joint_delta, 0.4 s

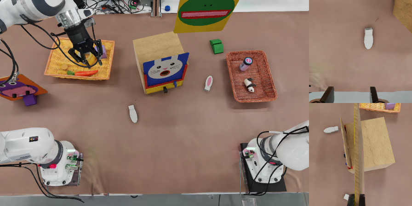R joints 32 4 -11 -66 20 77 -67, 476 -222 625, -4 32 -95, 99 11 0, 6. L joints 8 -10 -28 -120 -26 89 -24, 342 283 352, -46 -24 -85, 22 -96 15, 47. Camera -98 23 1034, 35 0 -94, -1 -100 -1

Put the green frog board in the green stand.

R463546477531511493429494 L496596490554566507583501
